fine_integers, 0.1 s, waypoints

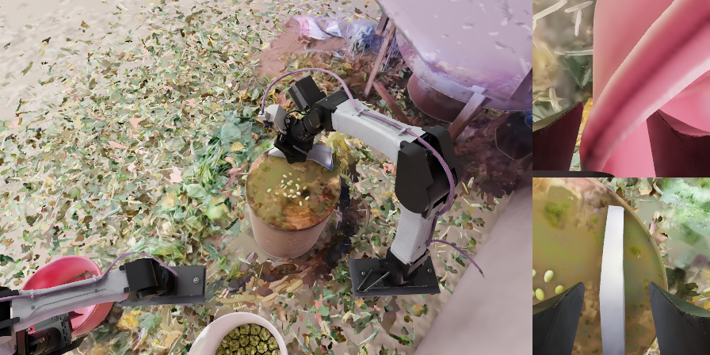R 340 -51 389, 14 48 -86, 96 -29 0, 61. L -90 628 82, 19 6 -98, 91 35 20, 61. Camera -139 38 1141, 47 -1 -88, -4 -100 0
33989,-5141,38929,-22255,-16408,-5959,6131,-8981,62825,8188,17023,24792,2403,6067

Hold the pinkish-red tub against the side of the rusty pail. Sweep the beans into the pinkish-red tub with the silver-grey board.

33911,-5372,38718,-22425,-16340,-5835,6076,-8885,62855,8214,17139,24686,2344,6091
